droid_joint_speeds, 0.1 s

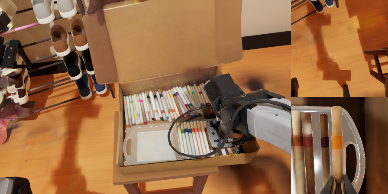R joints 28 84 52 -44 12 10, 272 -208 43, 31 -7 -95, 25 -96 15, 9. L joints 14 78 99 -84 5 10, 279 361 279, 47 3 -88, 4 -100 -1, 98. Camera -35 -98 589, 60 21 -77, 20 -97 -11

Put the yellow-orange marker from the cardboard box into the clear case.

[-0.01, 0.05, -0.13, 0.16, 0.00, -0.01, 0.95, 0.00, 0.00, 0.00, 0.00, 0.00, 0.00, 0.00]
